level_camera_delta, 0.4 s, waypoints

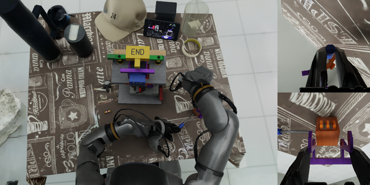R 216 775 184, 21 95 -23, 74 0 68, 53. L 133 833 93, 80 59 6, -51 63 58, 11. Camera 873, -2 96 27, 100 2 0

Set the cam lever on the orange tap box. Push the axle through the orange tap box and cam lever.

R499507499500501500459 L501500499499500500489
